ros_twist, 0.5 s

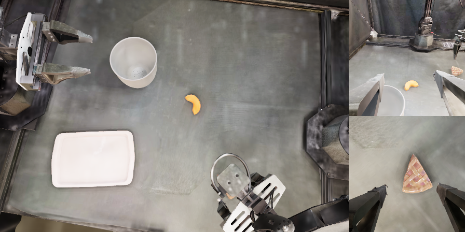R -175 -170 77, 23 25 -94, 78 -63 2, 64. L 47 186 251, 14 -99 -6, -99 -14 7, 65. Camera -162 -25 698, 24 4 -97, 15 -99 0

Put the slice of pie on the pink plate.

right_twist: {linear: {x: 0.021, y: 0.000, z: -0.060}, angular: {x: -0.01, y: 0.00, z: 0.14}}
right_gripper: {position: 0.064}
left_twist: {linear: {x: 0.000, y: 0.000, z: 0.000}, angular: {x: 0.00, y: 0.00, z: 0.00}}
left_gripper: {position: 0.065}
